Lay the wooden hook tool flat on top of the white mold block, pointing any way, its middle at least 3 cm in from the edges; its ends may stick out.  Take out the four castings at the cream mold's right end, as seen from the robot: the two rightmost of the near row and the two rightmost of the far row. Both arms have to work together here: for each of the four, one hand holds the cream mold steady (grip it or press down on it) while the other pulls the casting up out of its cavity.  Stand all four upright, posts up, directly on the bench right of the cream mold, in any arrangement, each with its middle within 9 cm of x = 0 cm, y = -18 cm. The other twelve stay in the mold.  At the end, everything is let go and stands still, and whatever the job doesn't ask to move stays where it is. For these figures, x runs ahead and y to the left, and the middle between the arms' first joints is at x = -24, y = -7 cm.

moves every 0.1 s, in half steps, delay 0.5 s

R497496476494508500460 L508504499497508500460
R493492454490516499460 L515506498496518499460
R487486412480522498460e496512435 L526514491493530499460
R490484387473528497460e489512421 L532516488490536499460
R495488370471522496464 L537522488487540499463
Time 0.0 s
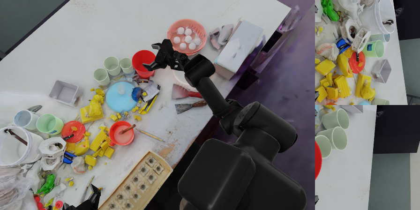C573 R486720383412531536538500592107e586713293 L424713227450555566581503559107e515705148

R499494365470516495476 L537522488487544499475
R507502371471510490490 L539526486487544499490
R510508373471504488500 L534526485487542499500
R515518377471500485500 L536526486487544499500
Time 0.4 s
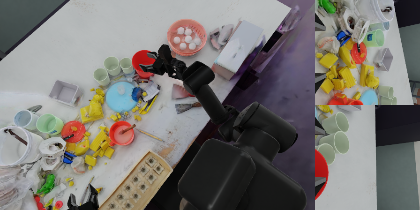C573 R485719369420538547554510583055e585714285 L429715227464558573591505541056e513700141

R516524379473498482500 L535526488487544499500
R519536378474492475500 L533530489487544499500
R519546373474484472500 L536532492487544499500
R517560381478478467500 L535534491487544499500
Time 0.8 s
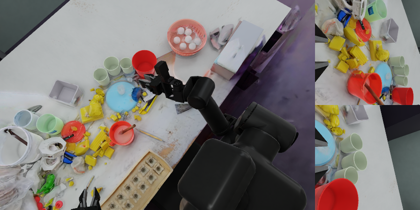C573 R486719342428553544563525574031e586715276 L438718225488563577599507509031e508690131

R514568382481472462500e487500512 L534536492489546498500
R505570400489468461500e480500535 L528538493489542498500
R501570421496464462500 L522536496490538499500
R499562441499468467500 L520532499490532499500
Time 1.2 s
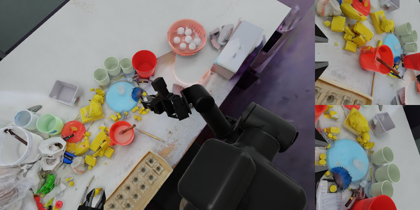C573 R490726317436572528564528572031e587715274 L445723224512569571597507477031e500683126

R504558459504470469500e496462662 L515530498492528501500
R502542470504476477500e481464619 L511524499494520500500
R500530484506482484500 L506520500496514499500
R498518487504488490500 L504512501497510500500
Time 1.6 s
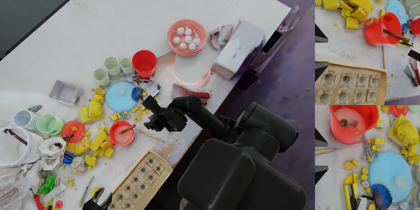C573 R492739295454588508554520582031e586714283 L451730222533574559585503448031e489678126

R498512493501492493500e484482539 L503510500499508502500
R498504499e492484530 L501506498
R499502504
hold
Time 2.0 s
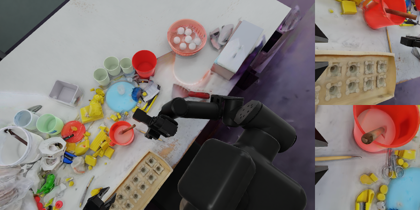C573 R492749289469595504542511590031e585709305 L454735222541576550577501436031e482675128

hold
hold
hold
R502518504 L499514504
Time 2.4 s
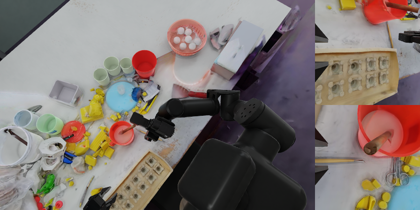C573 R492750287471596503539509592031e582707310 L454736222543576548575501433031e480675128

R505536504 L498528509
R509554502 L498538509498502499500
R508560499e512494511 L499542507
R507550498e508494512 L499534504
R505536504 L502526504
R500522500 L500518503
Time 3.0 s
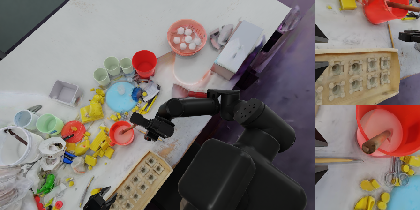C573 R492753288471596503540509591031e583707310 L454739223543577548574501433031e480676129

R503516500 L500514503
R501510498500502500469 L499506502503500500469
R501504498500502500469 L500502503503500500469
R501502496500500500481 L502500501500498500480
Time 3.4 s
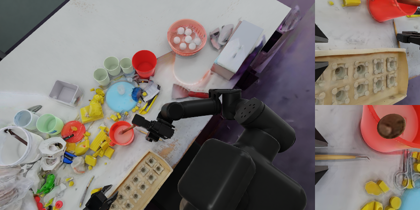C573 R493763288471596503539509592031e584706311 L453746223543577547574500432031e478678132

R501500496500500500493 L502500501500498500492
R501500496500500500493 L502500501500500500492
R501500496498500499493 L502500501500500500492
hold
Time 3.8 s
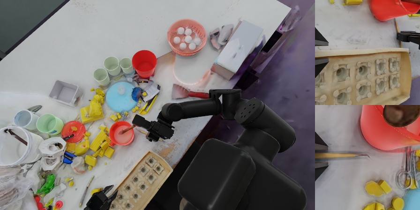C573 R493765289471596504540508591008e584706311 L453747223544577547573500432010e478679132

hold
hold
hold
R506480502
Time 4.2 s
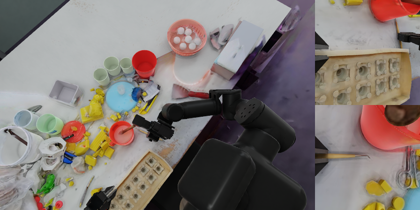C573 R493765289472596504540508591008e585706311 L453747223543577547574500432010e479679132

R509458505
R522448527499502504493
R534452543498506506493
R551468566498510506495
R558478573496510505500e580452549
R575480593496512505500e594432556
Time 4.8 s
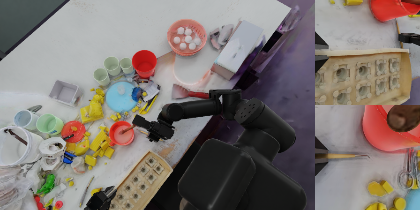C573 R495760289472596502540510591007e588705312 L453747223543577547574500432010e478679132

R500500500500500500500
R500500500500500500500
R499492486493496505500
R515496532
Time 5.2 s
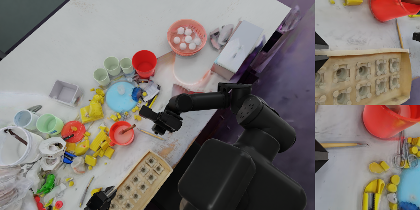C573 R503754299469595501544514589000e595702317 L453747223543577547574500432010e478679132

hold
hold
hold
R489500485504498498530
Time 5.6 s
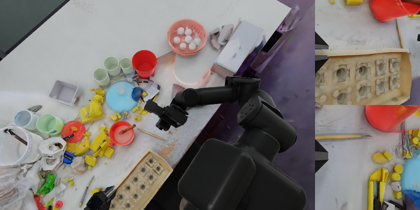C573 R506753303468595500545515588000e600698320 L453747223543577547574500432010e478679132

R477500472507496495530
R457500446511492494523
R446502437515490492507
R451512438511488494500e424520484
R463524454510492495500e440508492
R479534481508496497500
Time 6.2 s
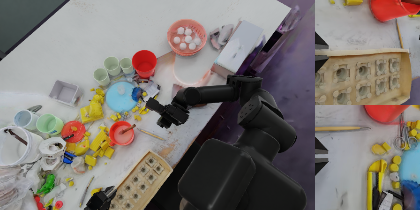C573 R505753301469595503545512589023e597698320 L453747223543577547574500432010e478679132

R489538488
R497536500
R501530498
R501522498
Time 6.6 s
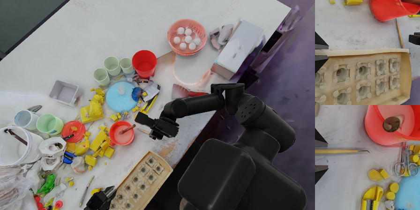C573 R496757289474596510539501592030e585703316 L453747223543577547574500432010e478679132

R500516500e496494510
R500508500498502499470e496494510
R500502506501500498470
R499500504500500500481
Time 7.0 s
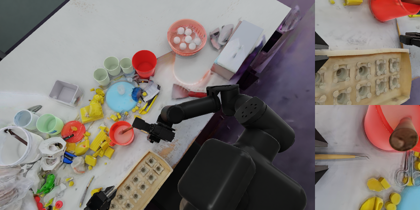C573 R495763289474596511538500592030e583704315 L453747223543577547574500432010e478679132

R499500502500500500493
R500500503500500500493
R499500504500500500493
hold
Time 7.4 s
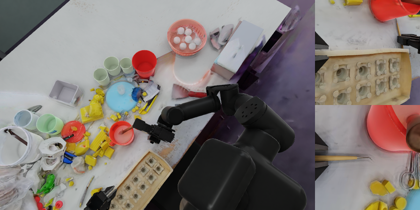C573 R495765288475596510538500592008e583704316 L453747223543577547574500432010e478679132

hold
hold
hold
R504478501
R509456502501502498493
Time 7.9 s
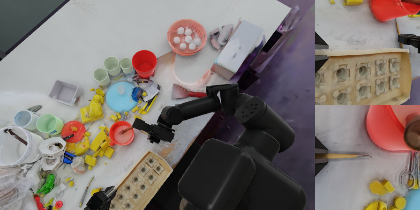C573 R495765288474596510538501592008e583703316 L453747223543577547574500432010e478679132

R517450517504502495493
R526456531504504493493
R546464562506508484493e511454560
R559472581509508478493e508416597
R565466605514510475493
R568458610514510475493
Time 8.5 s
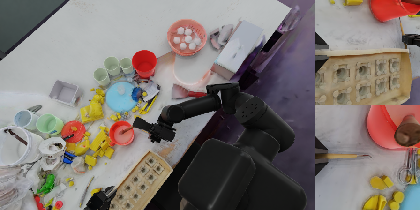C573 R497759289477597511539499592008e583701319 L453747223543577547574500432010e478679132

R570450615514510478493
R569448612513512482493e533392556
R572448609511512488493
R575448606509512489493
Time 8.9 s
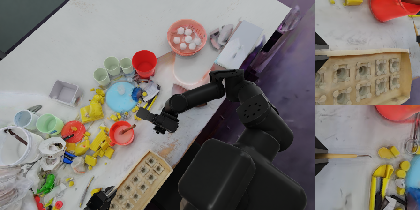C573 R509753304493599515544489589008e586688332 L453747223543577547574500432010e478679132

R582454601507512495493
R581458598506514500493
R590462598506514502493
R592466595503514505493
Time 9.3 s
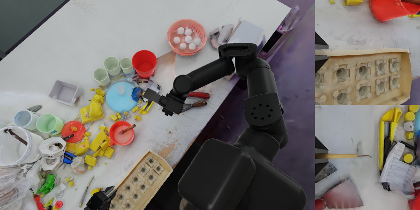C573 R524743326508597522549477584008e593668344 L453747223543577547574500432010e478679132

R598470594503514508493
R601474594502514510493
R605480590502514510493
R608482590502514513493
